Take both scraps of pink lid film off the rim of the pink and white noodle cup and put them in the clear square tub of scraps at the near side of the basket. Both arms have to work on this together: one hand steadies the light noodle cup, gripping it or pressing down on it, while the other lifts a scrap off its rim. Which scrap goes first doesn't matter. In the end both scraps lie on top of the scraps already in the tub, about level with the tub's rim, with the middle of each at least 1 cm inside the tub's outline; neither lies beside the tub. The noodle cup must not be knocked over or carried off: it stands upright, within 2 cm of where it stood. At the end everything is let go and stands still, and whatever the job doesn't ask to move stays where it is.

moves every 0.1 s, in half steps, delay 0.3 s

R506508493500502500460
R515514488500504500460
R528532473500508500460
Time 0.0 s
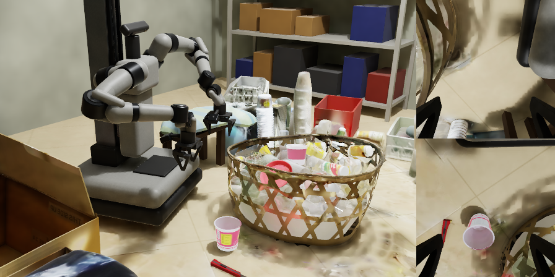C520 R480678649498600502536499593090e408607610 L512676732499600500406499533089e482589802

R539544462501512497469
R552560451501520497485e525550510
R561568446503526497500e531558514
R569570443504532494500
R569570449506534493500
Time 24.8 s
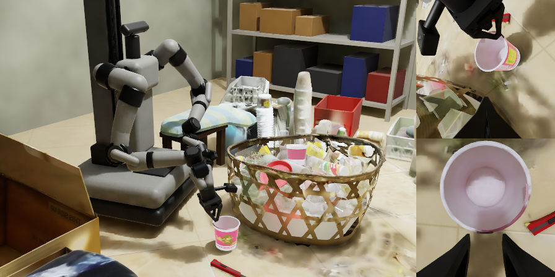C520 R506723625523597507532500405033e416664648 L505700657533556424433570523000e490636769

R499506503 L511574438481506494500
L512550446483504494500
L511540455487502494500e460538436
L502528470492502496500e463534458
L488526479
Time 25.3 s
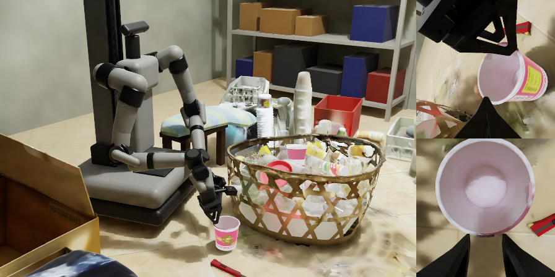C520 R506724625523597507531500405033e416665649 L514719642534537414442581512000e480653753

L487518488
L501504496
L502494495
L501494497
L501496497
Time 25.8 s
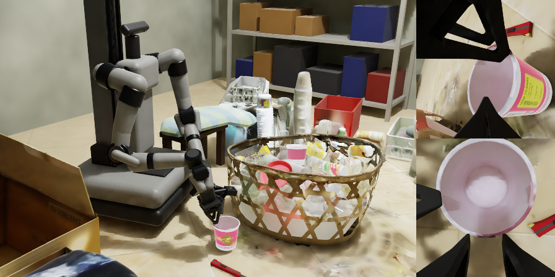C520 R506725626523597507531500405033e416665649 L513724638534535413442581511000e475657745

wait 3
L502502495
L502508495497500499500
L501512496
L498516501e477518496
L494518502e471522498
L487524505
L485518499
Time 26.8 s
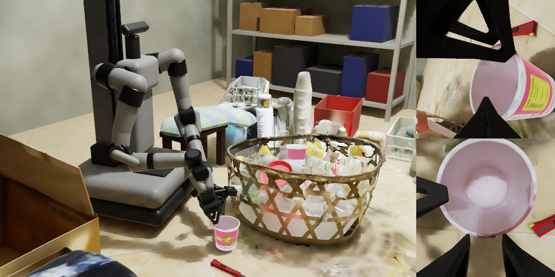C520 R506725626523597507531500405033e416665649 L515724637534533412444583509000e475657743

L496512501
L499510503
L498512505
L496514508
L495518510
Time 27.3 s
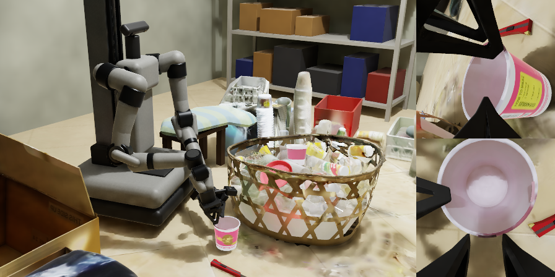C520 R506725626523597507531500405033e416665649 L514727637534533412444582509000e472659741

L495520510
L495520510
L493518509
L491522512
L492524514
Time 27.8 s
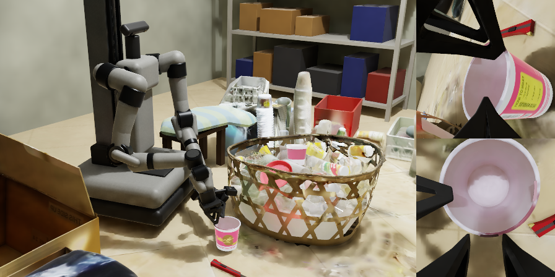C520 R506725626523597507531500405033e416665649 L514727637534531411444583508000e472659740

L492524514
L500500500500500500500
hold
hold
L499506503
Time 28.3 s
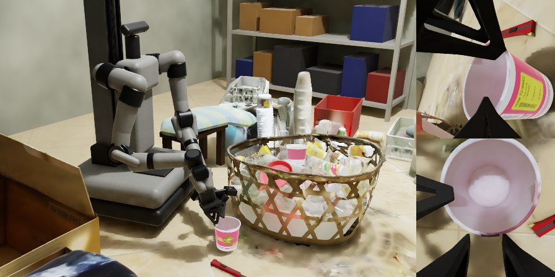C520 R506725626523597507531500405033e416665649 L514727637534530411445583507000e472659739

L499504503
L499504503
hold
L499504503
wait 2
L499504503
L499508504
L499510504
L499510504
L498510505
L496510506
L496510506
L500500500500500500500
